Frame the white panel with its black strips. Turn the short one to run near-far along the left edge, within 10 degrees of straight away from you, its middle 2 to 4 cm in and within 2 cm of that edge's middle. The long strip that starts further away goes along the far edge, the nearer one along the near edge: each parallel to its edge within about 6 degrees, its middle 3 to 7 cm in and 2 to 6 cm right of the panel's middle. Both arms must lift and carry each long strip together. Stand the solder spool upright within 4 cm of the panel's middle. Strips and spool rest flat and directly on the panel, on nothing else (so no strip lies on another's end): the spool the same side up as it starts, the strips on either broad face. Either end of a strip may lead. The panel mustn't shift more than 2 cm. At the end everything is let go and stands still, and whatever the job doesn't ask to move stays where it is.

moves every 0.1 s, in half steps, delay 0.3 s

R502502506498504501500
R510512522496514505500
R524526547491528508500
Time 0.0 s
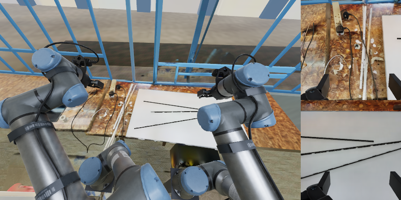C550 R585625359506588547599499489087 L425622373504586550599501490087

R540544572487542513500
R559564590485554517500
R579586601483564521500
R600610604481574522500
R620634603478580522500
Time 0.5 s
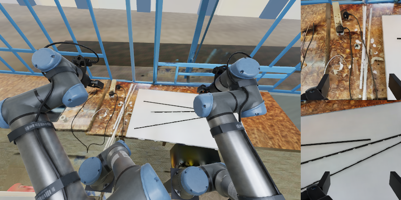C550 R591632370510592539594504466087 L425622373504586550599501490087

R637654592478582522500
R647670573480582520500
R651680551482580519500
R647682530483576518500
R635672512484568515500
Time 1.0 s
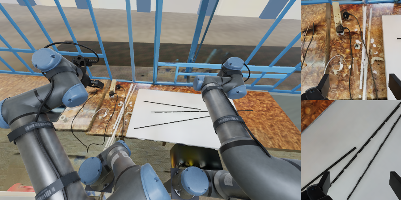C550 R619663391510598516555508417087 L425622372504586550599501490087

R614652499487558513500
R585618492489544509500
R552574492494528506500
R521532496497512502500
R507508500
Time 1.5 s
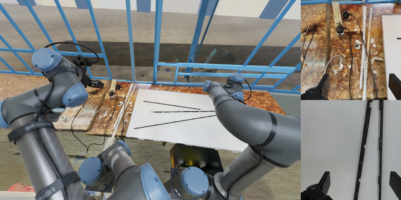C550 R645697395504600502510501401087 L425622372504586550599501490087

hold
hold
hold
hold
L502502503500502500500
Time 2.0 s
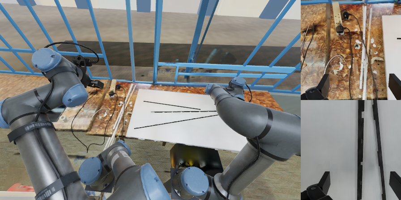C550 R650703394502600500501500400087 L425622373504586550599501490087

L510504515497508499500
L522510533494518502500
L535516553491526504500
L552526571489536505500
L573538586486542504500
L597552596483550507500
L625566602482554509500
L652582603483558511500
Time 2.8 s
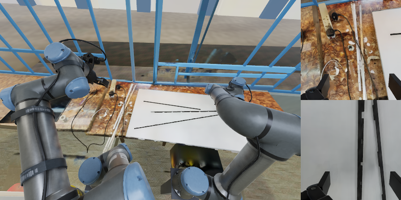C550 R650703394502600500502499400087 L432626383511589543596502472087

L684600597483562514500
L710618582484564515500
L733634562485566517500
L747648533485564517500
L755654505488564518500
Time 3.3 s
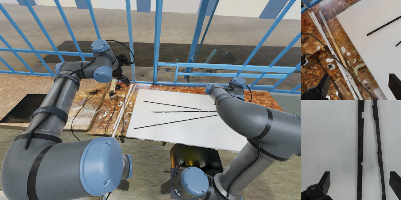C550 R650703394502600500502499400087 L470647407518596521571502429087

L749658475488560518500
L735658453492556517500
L711650435494550516500
L681634426494544513500
L648612426496538512500
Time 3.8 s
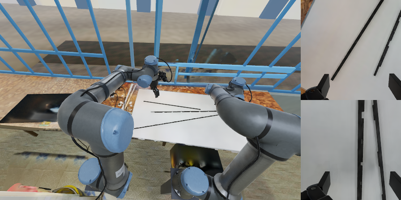C550 R650703394502600500502499400087 L525681407511599504529501404087

L609586440497528509500
L566554459499518506500
L529524483499506503500
L507506496
hold
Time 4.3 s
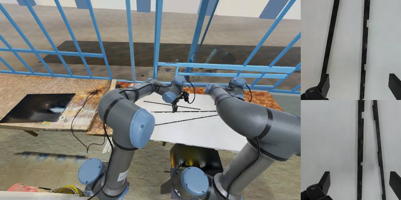C550 R650703394502600500502499400087 L555704393503600500504500400087

hold
hold
R499502498500500500460 L502504499500502500460
R499506498500500500460 L502508499500502500460
R499510498500500500460 L501510497500500500460
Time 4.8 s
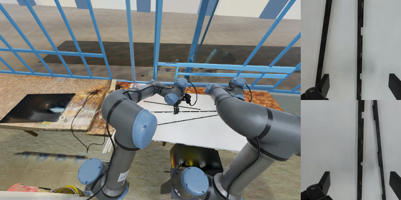C550 R650703394502600500502499400087 L557706392502600500502500400087

R499510498500500500466 L501510497500500500463
R499508498500500500482 L501508497500500500478
R499508498500500500489 L502508499500500500489
R499508498 L501508497
R499508498 L501508497
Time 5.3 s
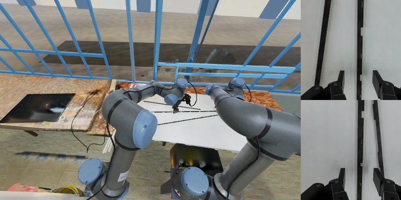C550 R650705394502600500502500400039 L557707392502600500502500400039

R499506498 L501508497
R500506500 L501508497
R501506497 L501506497
R501506497 L501506497
R501506497 L501506497
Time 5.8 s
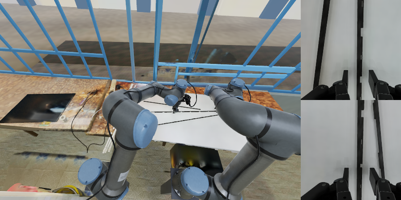C550 R650706393502600500502500400034 L558708392502600500502500400033

R500506500 L501508497
R499508498 L501508497
R499508498 L499508498
R499504498 L499506498
hold
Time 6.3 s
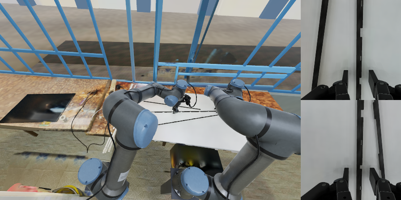C550 R650707393502600500502500400034 L558709392502600500502500400033

hold
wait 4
R500500500500500500466 L500500500500500500466
R500500500500500500466 L500500500500500500466
R500500500500500500468 L500500500500500500468
R500500500500500500485 L500500500500500500483
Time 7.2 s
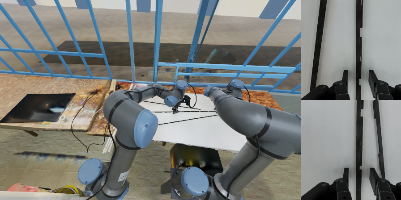C550 R650708393502600500502499400033 L558710391502600500502500400033

R500500500500500500493 L500500500500500500492
R500500500500500500493 L500500500500500500492
R500500500500500500493 L500500500500500500492
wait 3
R500488500 L500488500
R500476500 L500476500
R501466502 L500466500
R501464502 L501462502
R501464502 L501462502
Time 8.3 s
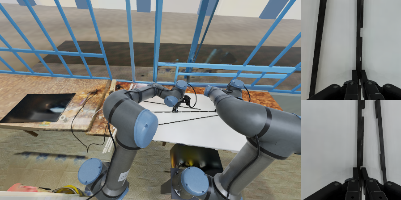C550 R650707393502600499502499400007 L557709391502600500502500400007

R501476502 L501472502
R499488503 L501484502
L500494500
L500494500
L500494500
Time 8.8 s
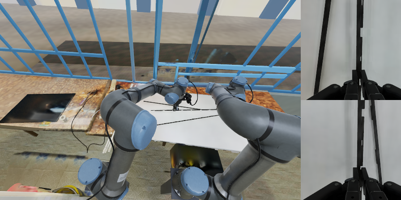C550 R650701393502600499502499400007 L557703391502600499502499400007

L500498500
hold
hold
hold
R499496503 L501496504
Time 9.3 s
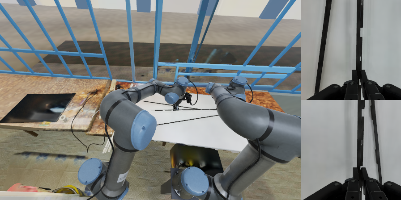C550 R650701393502600499502499400007 L557703391502600500502500400007

R497492507 L498492508
R494488513 L493486519500502500492
R489486517500502500493 L490486525
R489486519 L488486529500504500492
R489490519 L490490528
R489492519500502500493 L490492528
R487494520 L488494529500502500492
R487496520498504501493 L488496529
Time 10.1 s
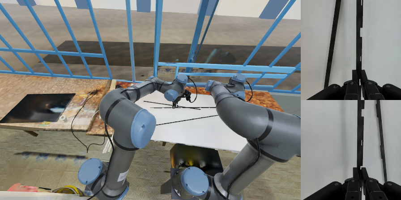C550 R648697396503600500501500400007 L556699396502600500500500400007

R487496520 L489496531500504500492
R490498521 L489498531
R487498520500502500493 L488498532
R487500523 L487500530497502499492
R487500520 L488500529
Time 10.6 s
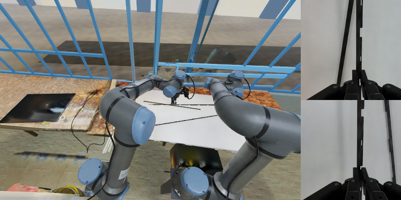C550 R646695402502600500498500400007 L553697403502600500498500400007

R488500522498502501493 L488500529
R489500519 L489500531500502500492
R488500522498504501493 L488500532
R489502519 L489502531500504500492
R488502522500504500493 L489502531
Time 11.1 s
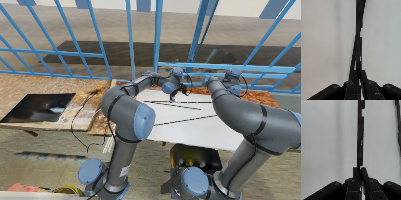C550 R643694406502600500497500400007 L551696409503600500497500400007

R487502520 L489502531
R487502523 L488502532498502501492
R487502520500502500493 L488504529
R488504522 L489504531500504500492
R487504520498504501493 L488504529
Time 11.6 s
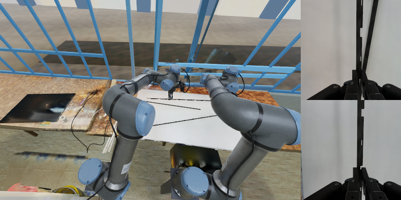C550 R641693411503600500495500400007 L548696416503600500495500400007

R487504523 L488504532
R487504520 L489504531498502501492
R488506522500502500493 L489506531
R488508522 L489506531498504501492
R487508523 L488508532
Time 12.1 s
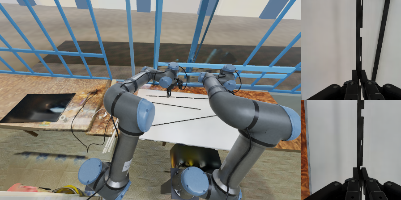C550 R638693416502600500493500400007 L546696423503600500493500400007

R488506522500502500493 L488508529
R487508520 L488508529500502500492
R487510520498504501493 L488510529
R487510520 L488510532
R487510520 L489510531500502500492
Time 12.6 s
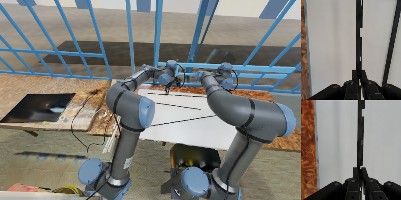C550 R635694421503600500491501400007 L543696429502600500491500400007

R487512520500502500493 L488512529
R487516520 L488516529500504500492
R487518520500504500493 L488518529
R489516519 L490518528
R493512512 L494512516
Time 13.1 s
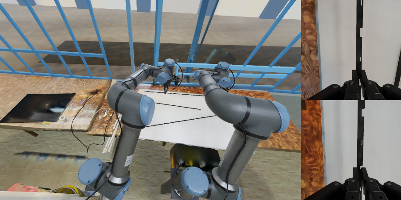C550 R633695426502600500489500401007 L541697436503600500489500401007

R495514511 L496516512
R496518508 L495520511498502501492
R495522511 L495524515
R496520508 L494520513
R496520508497502499493 L495520511
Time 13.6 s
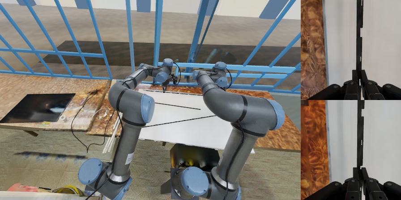C550 R631698430502600500488500401007 L539700440503600500488500401007

R496518508 L495518511
R496516505 L497516509
R498514501 L499514506
R498514501 L498514504
R499516498 L498516501
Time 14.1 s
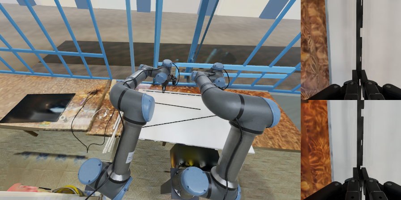C550 R630701432503600499487500401007 L538704443502600500488500401007

R499518498 L498516501
R499516498 L498516501
R500514500 L498516501
R499514498 L498514501
R499514498 L498514501
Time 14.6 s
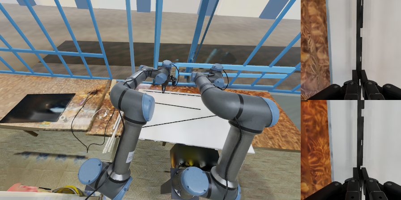C550 R630704432503600500487500401007 L538706444502600500488500401007

R499512498 L498514501
R499512498 L498512501
R499510498 L498512501
R499512498 L497512499
R499512498 L498512501
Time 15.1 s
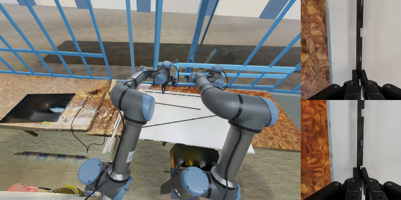C550 R630705432503600500487500401007 L538707444502600500487500401007

R499512498 L499512498
R500510500 L498512501
R500510500 L498512501
R500512500 L498512501
R499510498 L498512501
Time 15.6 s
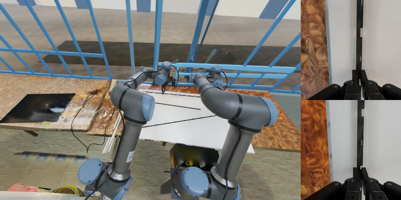C550 R630706432503600499487500401007 L538709444502600500487500401007

R499510498 L498510501
R499508498 L499508498
R499506498 L500506500
R499504498 L500506500
R499504498 L500504500
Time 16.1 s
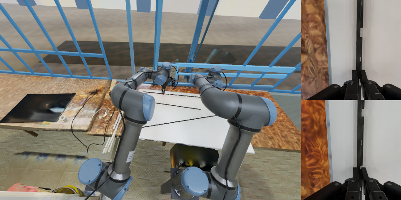C550 R629708432503600499487500401007 L538710444502600500487500401007

L499504498
hold
hold
R500500500500500500540 L500500500500502500540
R500500500500500500540 L500500500500502500540
R500488500500500500540 L500488500500502500540
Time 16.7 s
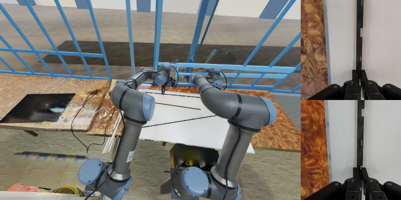C550 R629708432503600499487500401007 L538710444502600500487500401007

R502476499500500500528 L500476500500500500530
R503464501502500499515 L500466500500500500518
R504460502 L499460503502500499507
R504460502 L499460503
R501462502 L499460503
